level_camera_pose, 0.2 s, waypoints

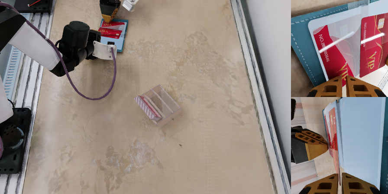R -165 718 594, 27 49 83, -16 87 -46, 1. L -137 730 687, -19 75 -63, -22 -66 -72, 0. Camera 753, 1 90 44, 100 -1 0
R459680399527549583484587454001 L466683422481575437478434428000

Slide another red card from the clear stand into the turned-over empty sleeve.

R458680397527550582484587453000 L464689426479581446479442421000
